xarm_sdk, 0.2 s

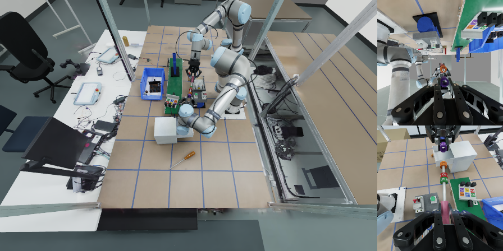R 397 284 265, 7 49 -87, 99 -14 0, 20. L 424 487 297, -13 -98 -13, 99 -14 0, 24. Camera 461 1142 1032, -4 -49 -87, -100 0 5
right.set_servo_cartesian([396.6, 283.9, 265.2, 179.8, -29.6, 82.1])
right.set_gripper_position(196)
left.set_servo_cartesian([423.8, 487.4, 297.5, 179.8, 82.8, 82.0])
left.set_gripper_position(230)

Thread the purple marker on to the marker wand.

right.set_servo_cartesian([396.6, 283.9, 265.1, 179.8, -29.6, 82.1])
right.set_gripper_position(2)
left.set_servo_cartesian([423.8, 481.7, 277.7, 180.4, 83.0, 82.6])
left.set_gripper_position(0)
